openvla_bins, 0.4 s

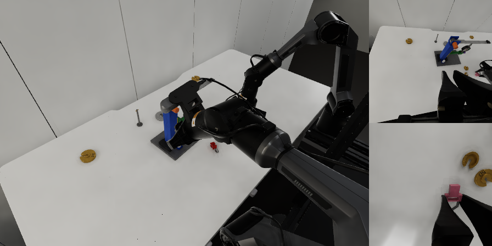R 246 5 931, -1 75 66, -93 -26 28, 30. L -4 17 565, -38 13 92, 75 -54 38, 21. Camera 686, 0 -72 -69

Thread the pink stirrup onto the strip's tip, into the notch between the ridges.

127 131 116 111 147 147 0 139 119 169 149 139 112 50
